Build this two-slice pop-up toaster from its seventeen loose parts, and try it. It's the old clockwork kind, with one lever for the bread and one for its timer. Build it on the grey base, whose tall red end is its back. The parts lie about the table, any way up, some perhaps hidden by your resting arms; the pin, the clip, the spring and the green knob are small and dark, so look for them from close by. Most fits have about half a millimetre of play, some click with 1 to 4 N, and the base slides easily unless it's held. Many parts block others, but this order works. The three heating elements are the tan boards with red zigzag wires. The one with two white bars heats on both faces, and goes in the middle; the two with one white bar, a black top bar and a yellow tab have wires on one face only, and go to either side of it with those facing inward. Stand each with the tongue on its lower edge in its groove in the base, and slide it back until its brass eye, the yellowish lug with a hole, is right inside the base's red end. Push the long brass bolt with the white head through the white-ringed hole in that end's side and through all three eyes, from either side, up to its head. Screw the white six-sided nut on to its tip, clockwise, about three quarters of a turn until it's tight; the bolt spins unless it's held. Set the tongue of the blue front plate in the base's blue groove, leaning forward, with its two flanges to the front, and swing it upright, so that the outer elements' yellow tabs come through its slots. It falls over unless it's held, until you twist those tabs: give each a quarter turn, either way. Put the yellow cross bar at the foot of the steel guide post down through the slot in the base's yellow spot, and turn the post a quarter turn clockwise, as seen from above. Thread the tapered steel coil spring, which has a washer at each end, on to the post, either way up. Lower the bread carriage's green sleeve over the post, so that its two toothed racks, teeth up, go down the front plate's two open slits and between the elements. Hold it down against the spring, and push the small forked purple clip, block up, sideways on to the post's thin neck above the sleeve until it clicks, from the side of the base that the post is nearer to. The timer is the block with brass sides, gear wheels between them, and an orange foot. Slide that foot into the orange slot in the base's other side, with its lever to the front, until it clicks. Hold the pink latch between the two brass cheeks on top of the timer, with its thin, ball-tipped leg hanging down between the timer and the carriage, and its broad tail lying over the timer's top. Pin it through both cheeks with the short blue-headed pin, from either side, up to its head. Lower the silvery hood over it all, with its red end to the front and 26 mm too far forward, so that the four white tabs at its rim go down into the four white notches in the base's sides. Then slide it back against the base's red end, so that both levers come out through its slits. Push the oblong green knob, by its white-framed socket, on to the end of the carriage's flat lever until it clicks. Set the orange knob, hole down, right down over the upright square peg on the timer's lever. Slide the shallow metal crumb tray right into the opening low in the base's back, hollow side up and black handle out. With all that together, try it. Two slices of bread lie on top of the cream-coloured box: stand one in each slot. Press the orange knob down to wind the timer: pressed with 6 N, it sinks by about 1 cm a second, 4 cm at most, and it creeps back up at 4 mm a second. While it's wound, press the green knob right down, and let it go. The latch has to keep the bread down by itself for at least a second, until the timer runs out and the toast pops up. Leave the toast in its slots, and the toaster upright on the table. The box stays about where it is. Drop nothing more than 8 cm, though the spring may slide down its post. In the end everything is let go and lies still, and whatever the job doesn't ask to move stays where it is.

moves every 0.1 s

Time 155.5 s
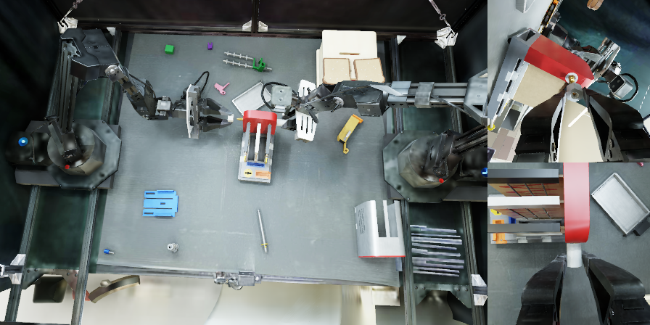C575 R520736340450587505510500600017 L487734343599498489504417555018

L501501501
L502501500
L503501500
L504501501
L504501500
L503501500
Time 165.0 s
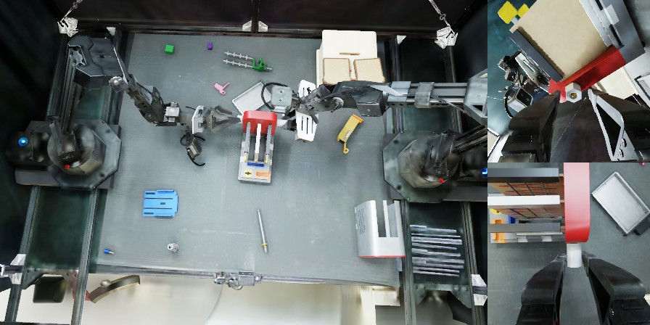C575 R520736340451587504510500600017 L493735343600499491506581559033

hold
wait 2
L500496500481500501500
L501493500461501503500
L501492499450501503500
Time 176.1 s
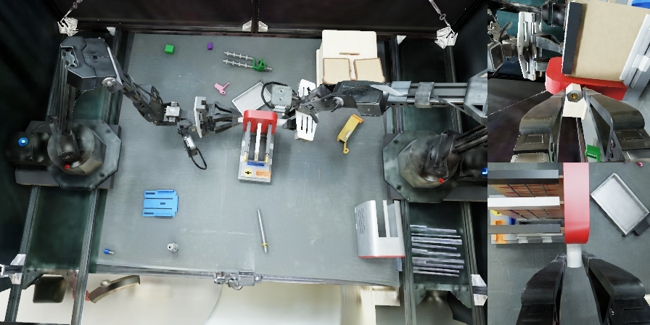C575 R520736341450587505510500600016 L494735343600500491498599485020

R500501500500501500516 L500499501501501499515
R504492502500501500513 L493496504500500498513
R508483503500501501500 L485492506
R510477502 L480494507
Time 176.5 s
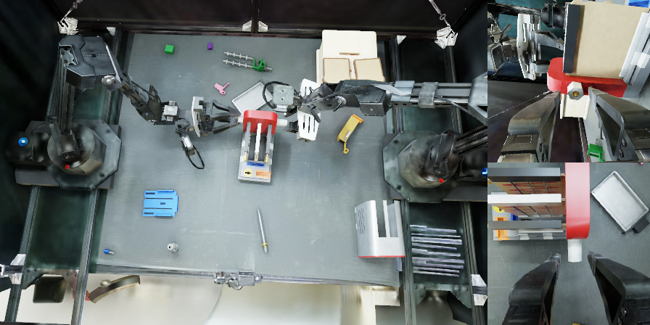C575 R521734340451587504510500600031 L492734343600500490499599487034

R511477503 L478495506
R508485503 L476489499497500501500
R504493503 L474482494495501504500
R502498503 L478476480486502511500
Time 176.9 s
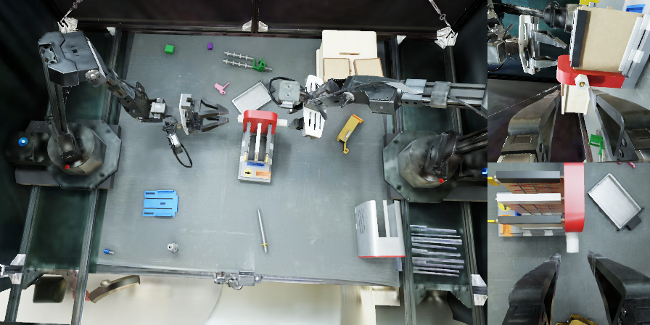C575 R523730340450587505509500600031 L484730342599503490495599484034

R501498502 L482475471479502517500
R501498503 L484478463474499520500
R501498502 L486483459472496521500
R501498502 L483494460468491524489
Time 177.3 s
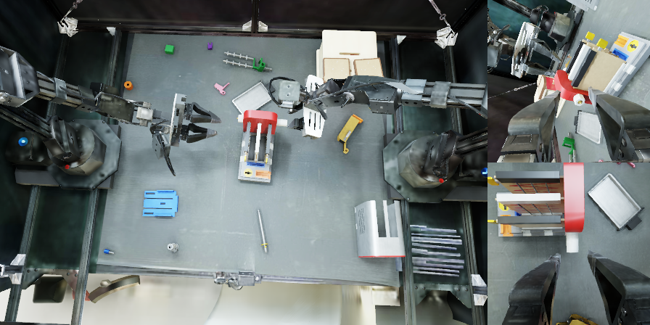C575 R523730340450587505510500600031 L478722330596524487473585455032

R501498502 L480501463466488526489
R501498502 L476510466467486527493
R501498502 L476515469470485527500
R501498502 L480516473475485524500
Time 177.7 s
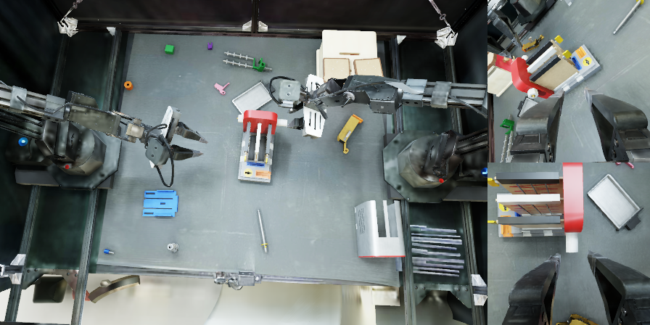C575 R523729340450586505510500600031 L470725319587548488460553425024

R501500502 L482515476480486522500
L481515477483486522500
L480516476484486523500
L472519472485483527500
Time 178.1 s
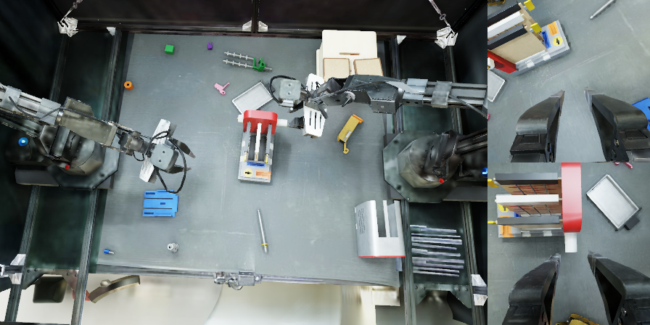C575 R523729341450586505510500599031 L460733310569572489465520408024

L464523469486480531500
L459524470491479532500
L458525473495479531500
L467525480499482525500
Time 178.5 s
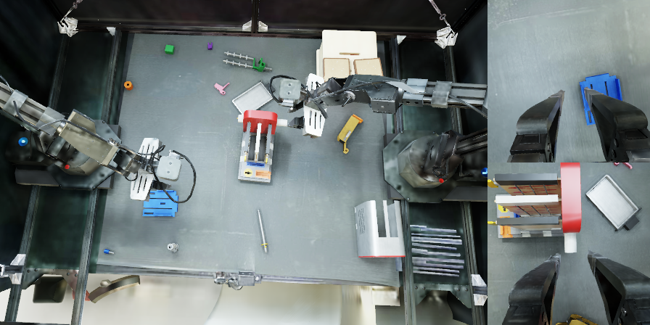C575 R523729341449586505511500599031 L444741300539592495487500401024

L475526485502486519500
L488524492502491511500
L497521495501495506500
L503513498500498502500
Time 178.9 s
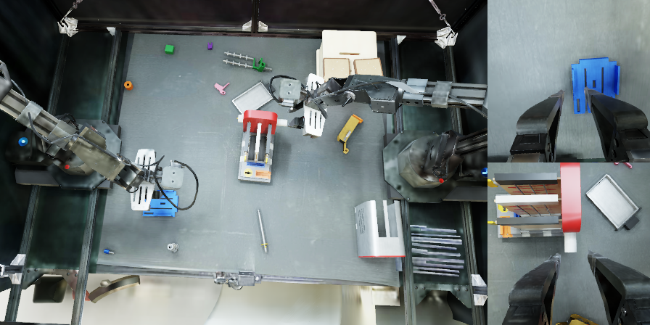C575 R523729341450586505511500599031 L439749297527596499496500400024

L503507499
L503504500
L502503501
L502502501
L502503501
L502502501
L502502501
L503502501
L502503501
L502502501
L502502501
L502502501
L503504501
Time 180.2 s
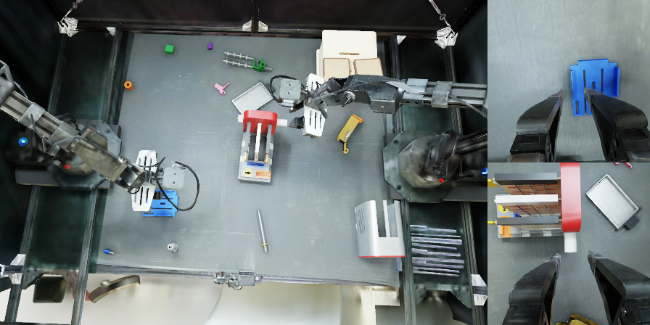C575 R523729341450586505511500599031 L439750297526596499496500400024

L504506501
L504507501
L503508502
L503508502
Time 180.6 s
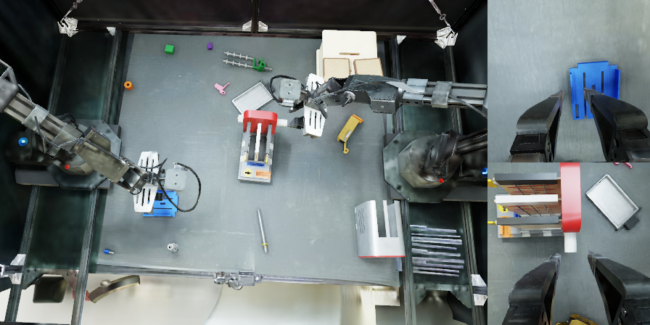C575 R523729341450586505511500599031 L440751297527596499495500400024

L503508502
L502509502
L501509503
L500507503
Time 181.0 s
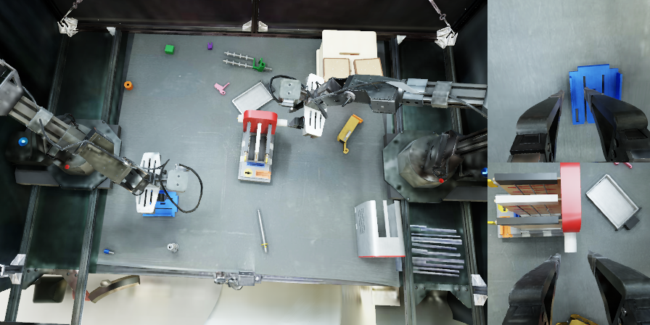C575 R523729341450586505511500599031 L441753296527596499495500400024

L500505503
L499504503
L500503503
L500503503
L499503503
L500503502
L499503502
L499503502
L499503502
L499503503
L500503502
L500502502
L499502502
L500502502
L500502502
L500502502
L500502502
L499502502
L499502502
L500502502
L499502502
L499502502
L499502502
L499502502
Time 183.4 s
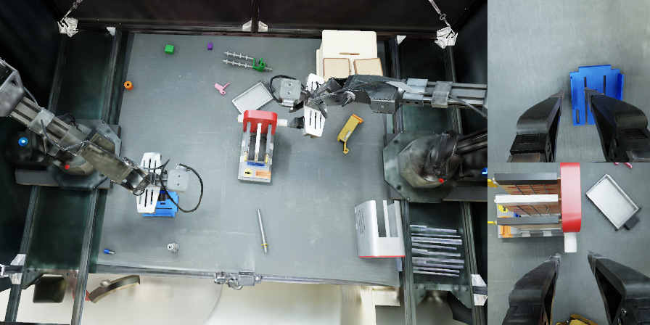C575 R523729341450586505511500599031 L441754297527596499496500400024

L500502502
L500502502
L500501502
hold
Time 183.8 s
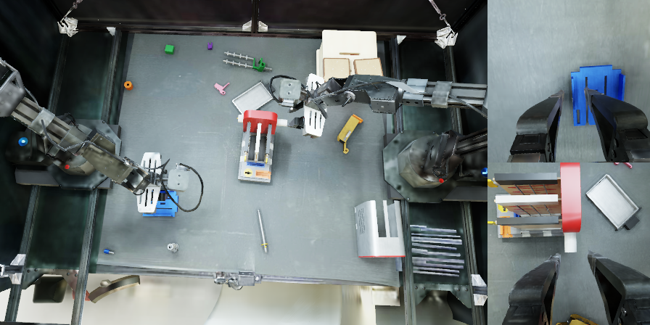C575 R523729341450586505511500599031 L441754297526596499497500400024

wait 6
L500503500
L501504499499499499500
L501506500
L502507500
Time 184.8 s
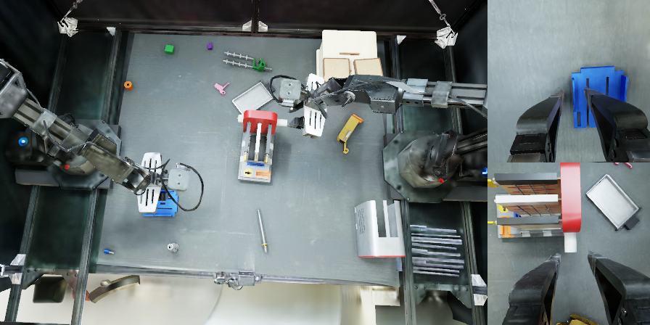C575 R523729341450586505511500599031 L441756297527596499497499400024

L501506500
L501505500
L501505500
L502505500
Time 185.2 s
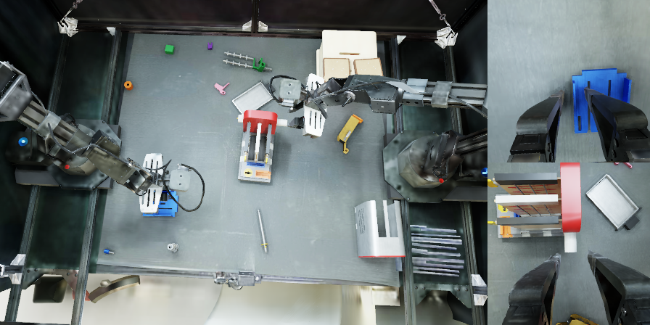C575 R523729341450586505511500599031 L442758297527596499497499400024

L501505500
L501504500
L501502500
hold
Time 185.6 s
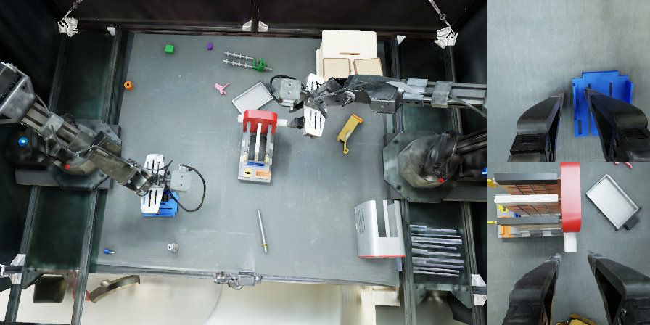C575 R523729341450586505511500599031 L442759297527596499497499400024

hold
hold
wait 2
L499501500500500501477
L499501500500500501477
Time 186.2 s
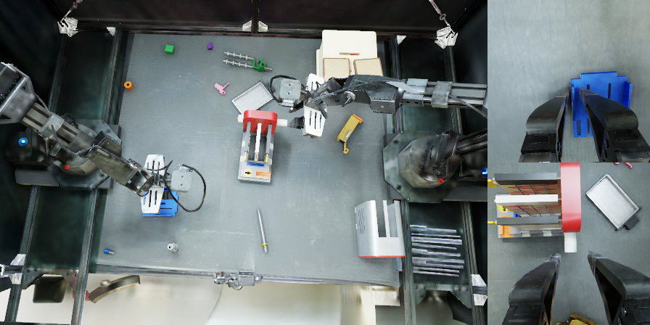C575 R523729341450586505511500599031 L442759297527596498498499400012

L499501501500500501489
hold
hold
hold
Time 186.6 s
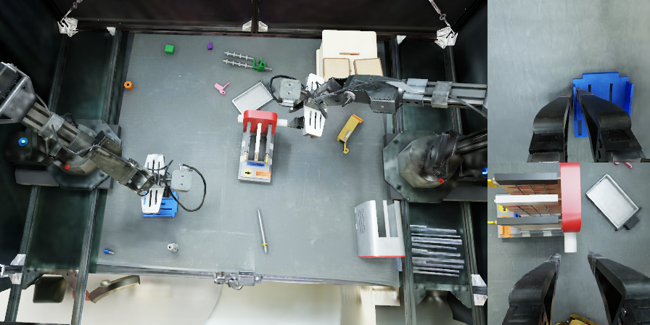C575 R523729341450586505511500599031 L442759297527596498498498400003

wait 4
L505488500503505499498
L512476499505509497498
L527463496511522493498
L541455491514533489498
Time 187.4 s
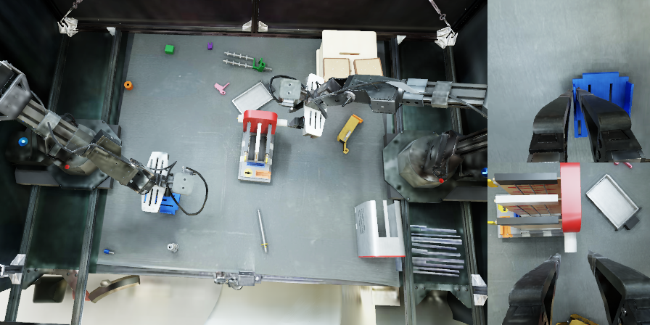C575 R523729341450586505511500599031 L447752298529596503482509402003

R501487496496503499500 L549455487519540488498
R501474492493506498500 L553456484521541487498
R491461480482513497500 L554459481523542487498
R482455469472519495500 L554461479524542487498
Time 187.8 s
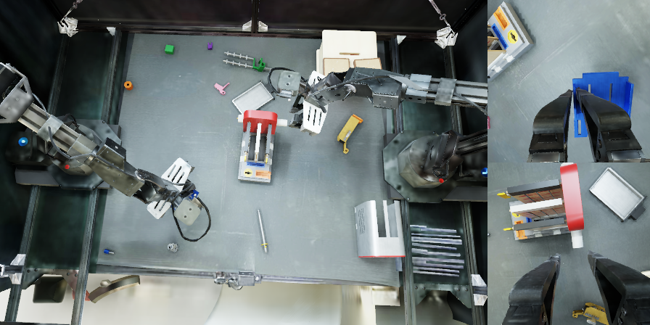C575 R523722337453588498525515596031 L463740295545589510440538429003

R474457457465521491500 L553462476526540487498
R471462449462521488500 L553461472526540486498
R470465443461519484500 L552460467528539486498
R470466441461518482500 L551460465528538486498
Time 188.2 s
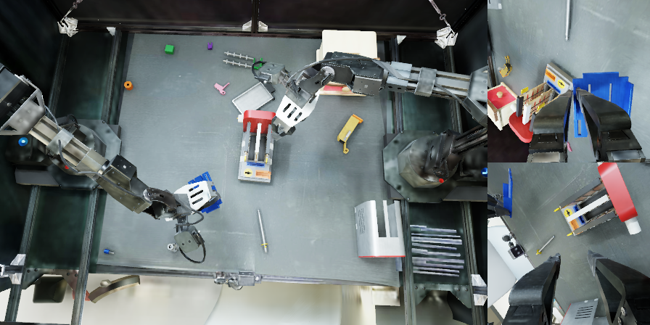C575 R513710321463588469556548568031 L481730287562578513425563481003

R473466439464515479500 L547461462528536486498
R476466438465513478500 L544463459528535487498
R482473439470509478500 L537468459527531488498
R486481442474506478500 L531473461525528489498
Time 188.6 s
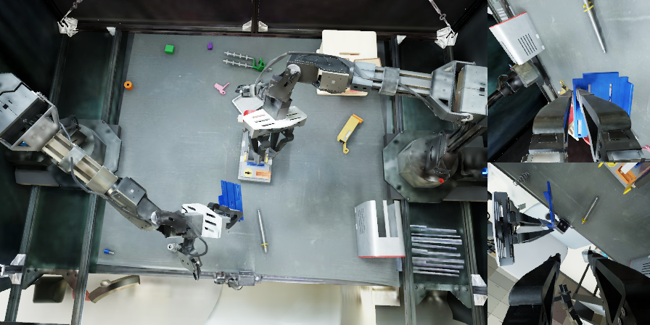C575 R505701302477577441581549533031 L494722276575565510436568535003

R490492449481502482500 L524478465520523490498
R493500454486500486500 L520481469517519492498
R496506465492499492500 L514484474513514493498
R498508474495499496500 L510486478510511495498
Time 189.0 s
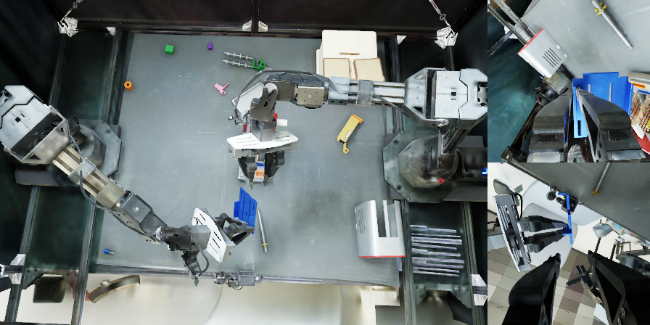C575 R502703290488570430589539523031 L500720269581559508449562560003

R500504485 L506487484505507496498
R501501491 L504485489501504496498
R502498495 L502485492499502497498
R502497495 L502486492499502497498
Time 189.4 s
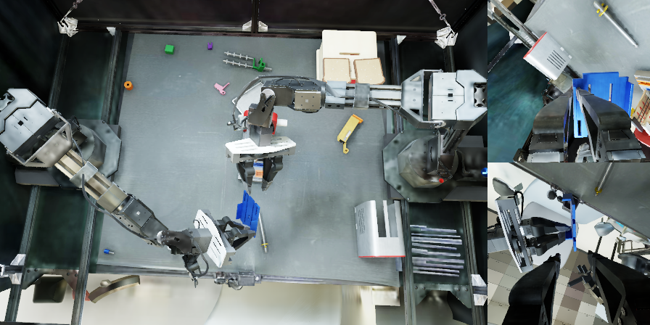C575 R501705287488569429590538523031 L501721266582557507453559566003

R502497495 L501485492498501497498
R503497495 L501485492498501497498
R503497495 L501485492498501497498
R503497495 L501485492498501497498
R502497495 L501485492498501497498
R502497495 L501485492498501497498
R502497495 L501485492498501497498
R502497495 L501488494499501498498
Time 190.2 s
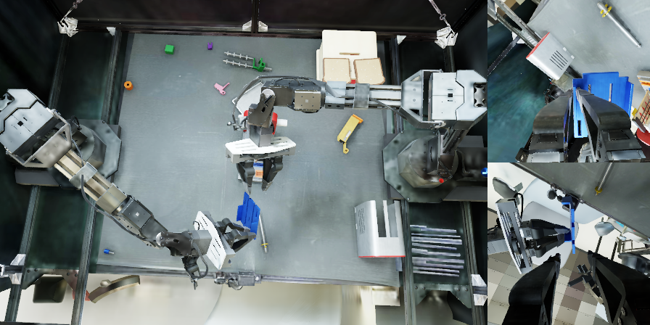C575 R501705287488569429590538522031 L501719265582557506454560566003

R502497496 L501490496
R502498496 L501492499
R502498497 L500493500
R502498498 L500493499
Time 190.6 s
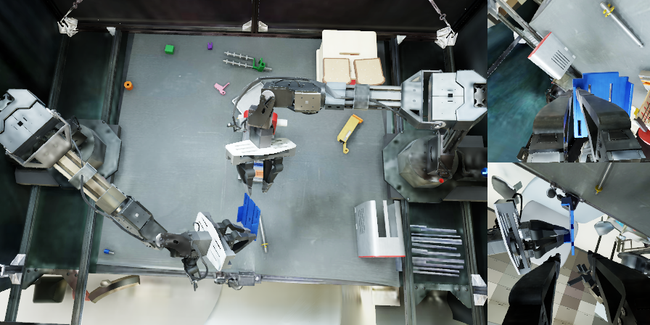C575 R502705286489569428589538523031 L501719264582556506455560566003

R501498499 L500493500
R501497498 L500493500
R501497499 L500493499
R501497499 L500493499
R501497499 L500493500
R501497499 L500493499
R501497499 L500493500
R501497499 L500493500
R501498499 L500493500
L500493500
L500493500
L500494500
L500495500
L500497500
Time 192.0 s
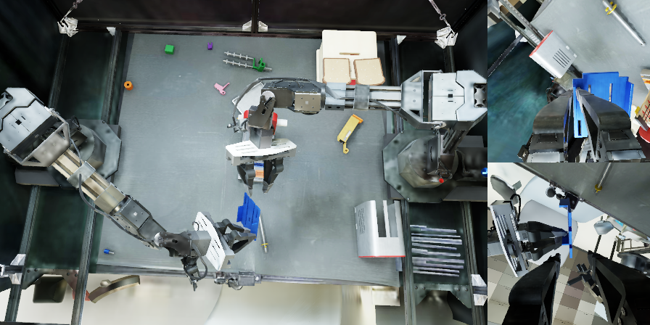C575 R502705286489569428589538523031 L501717264583556505455561566003

hold
hold
hold
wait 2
R498500498502499499500
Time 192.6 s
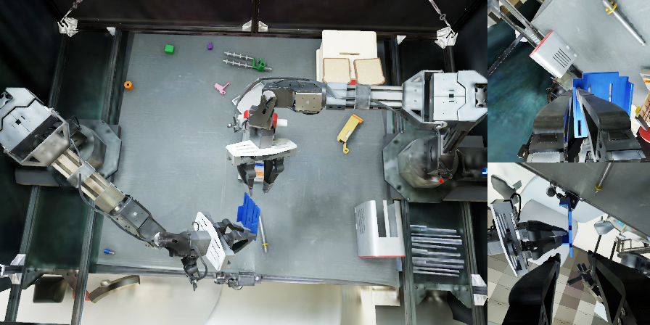C575 R502704286489569428589538523031 L501717264583556505455561566003

R497500494503498499500
R497501493502498500500
R497506493
R496509496
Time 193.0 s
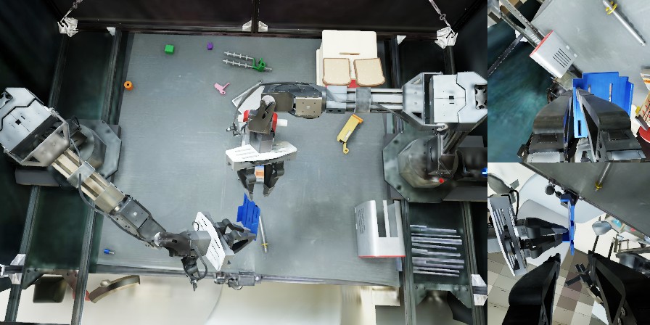C575 R502703284490570429589538526031 L501717264583556505455561566003

R496510496
R497512495
R497513495
R498511496
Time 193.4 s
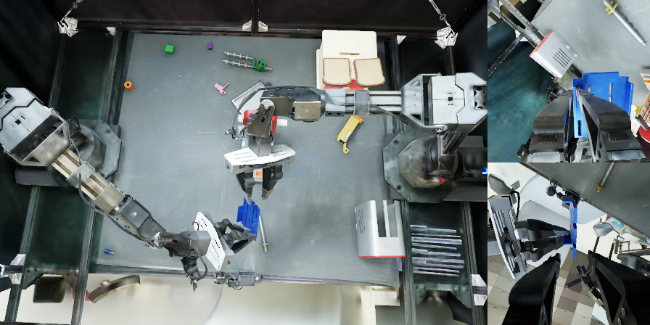C575 R501704282490570430589539525031 L501717264583556505455561566003

R499509498
R499508500
R499507500
R498507500
R498507500
R498507500
R499507500
R498507500
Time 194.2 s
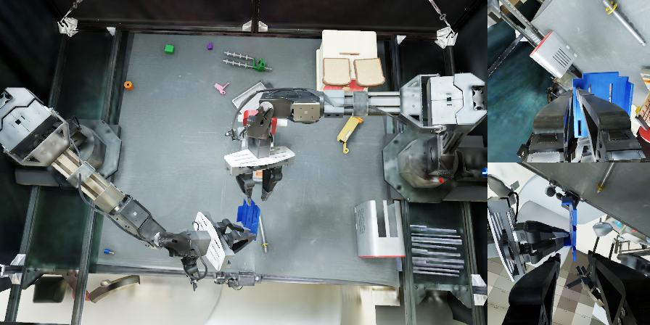C575 R501706282490570430589538525031 L501717264583556505455561566003

R499505500
R499504500
R499504500
R499504500
R499504500
R499504500
R499503500
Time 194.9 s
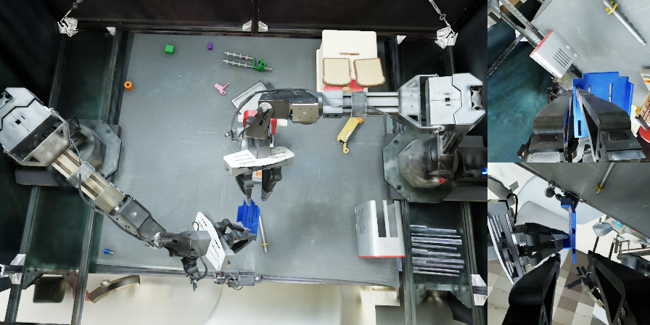C575 R501706282491570430589537525031 L501717264583556505455561566003

hold
hold
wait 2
R500500499
R501500499
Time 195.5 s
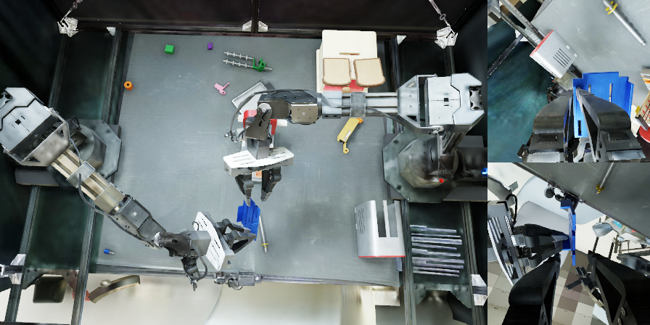C575 R501707281491570430589537525031 L501717264583556505455561566003

R500503497
R501504496
R501506495
R501507495
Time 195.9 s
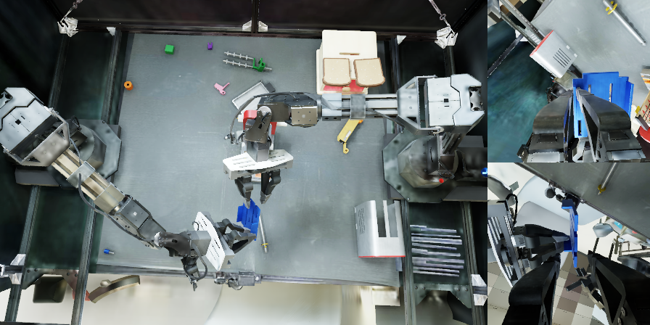C575 R500708280490571430589538526031 L501717264583556505455561566003

R501506496
R501506496
R502504497
R502503499
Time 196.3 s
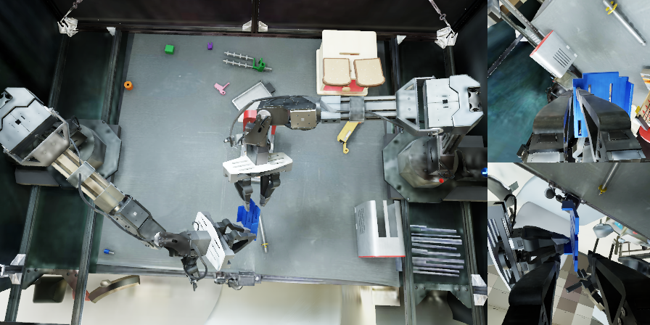C575 R500709279490571430589538526031 L501717264583556505455561566003

R501502500
R502502500
R502502500
R502502500
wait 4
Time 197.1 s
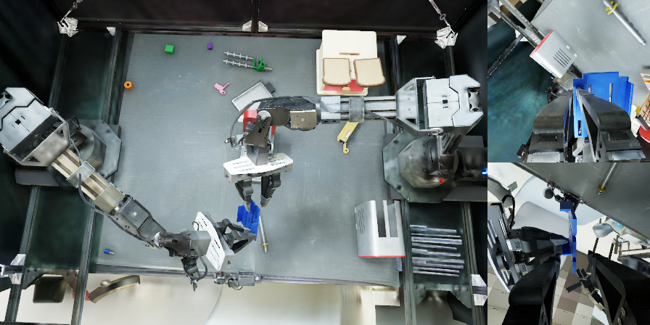C575 R501710279491570430589537526031 L501717264583556505455561566003

hold
R500500501500500501469
R500499500499500501469
R499499500500500500483
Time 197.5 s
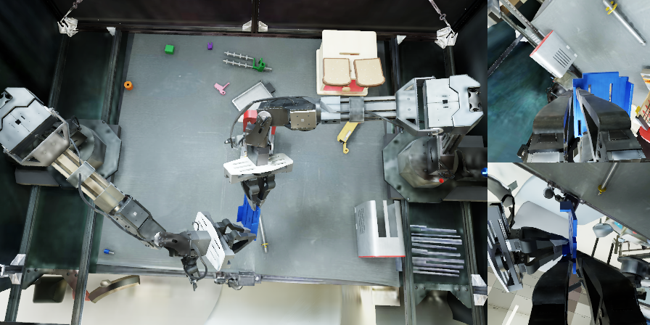C575 R501710279491570429589538526004 L501717264583556505455561566003

hold
hold
hold
hold
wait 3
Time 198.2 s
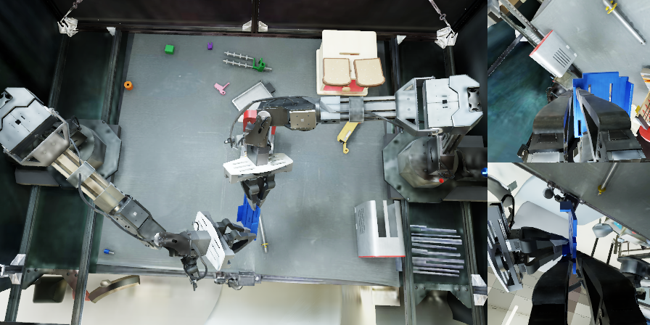C575 R501710279491570430589538526004 L501717265583556505455560566003

hold
L501500500499500499515
L501500499499500499515
L494497501499500500511
L487494503
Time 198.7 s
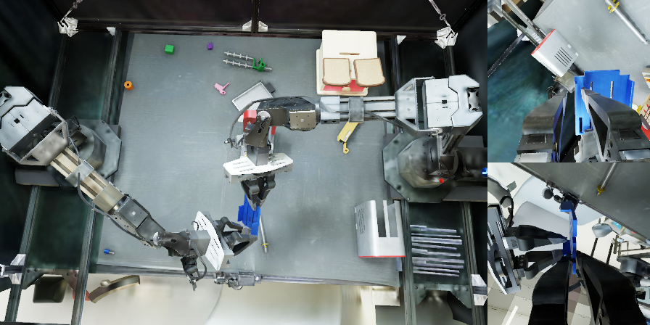C575 R501710279491571430589537526004 L501716265584555505456562565016

L483493502
L483493500
L484495499
L484495498
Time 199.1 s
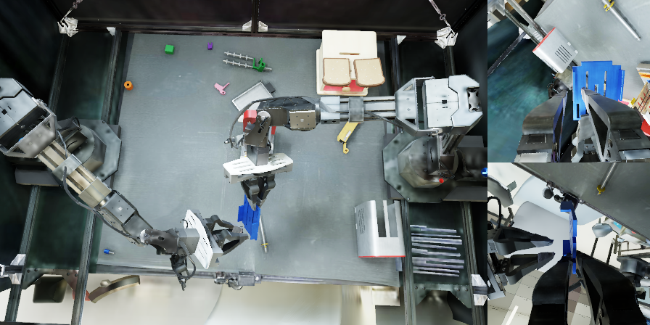C575 R501710279491570430589537526004 L495712265584555504456562565016

R505501501505494502497 L482498501499494502500
R511504502511489503497 L481500503496488502500
R517507506520480506497 L480509512490477502500
R520508509527474508497 L482516519485468501500
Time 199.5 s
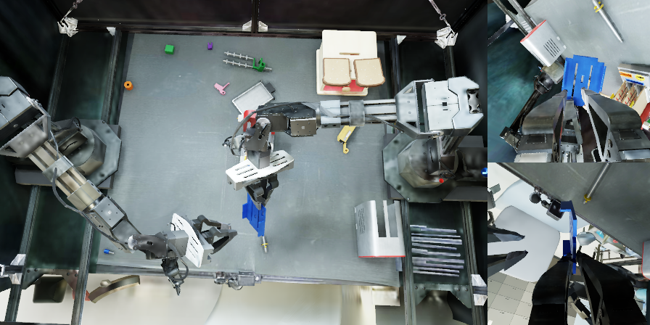C575 R504712280497578438585535540004 L490712267582557512447565554016

R518506517532471508497 L485522526484462498500
R515503524535470509497 L486529528485458497500
R509501532537470509497 L485531527487457493500
R504499535538471509497 L484531526488457491500
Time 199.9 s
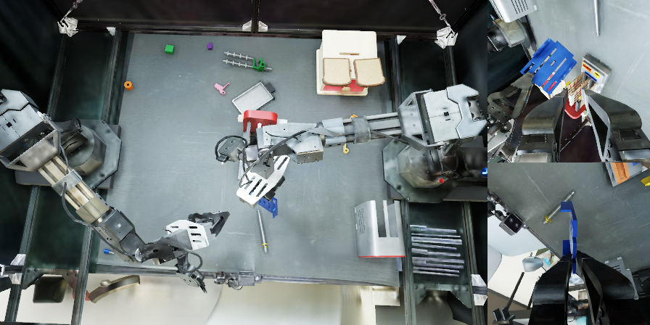C575 R509716286507596474560517578004 L484719277571559539434575507016

R498499536537472509497 L483528524491460489500
R495501535536472508497 L483526523493461487500
R491507534532475507497 L484522520496466486500
R490515534529478506497 L485520517498470486500
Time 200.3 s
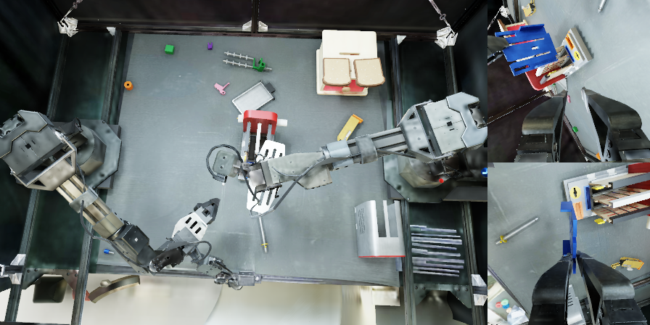C575 R508718298499598520526481595004 L477728286554554564457583466016

R493523529521485504497 L487516513500475488500
R496527525515489502497 L489513511501479489500
R499524520509494501497 L492510509501484491500
R501521515505497500497 L494509507501488493500
